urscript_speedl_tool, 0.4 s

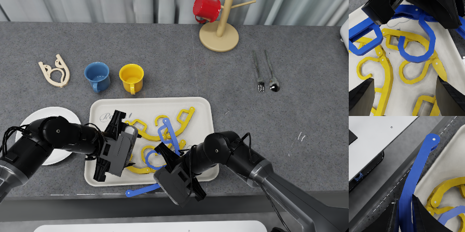R 11 676 157, -53 84 -15, -66 -30 69, 12. L -73 628 226, 60 78 18, -27 41 -87, 67. Camera 745, 5 89 46, 100 -6 0

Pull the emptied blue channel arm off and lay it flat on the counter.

speedl(in_tool([0.000, 0.000, 0.000, 0.00, 0.00, 0.00]), a=5) # right
rq_move(255) # right
speedl(in_tool([0.017, 0.000, 0.037, -0.13, 0.06, 0.06]), a=5) # left
rq_move(82) # left
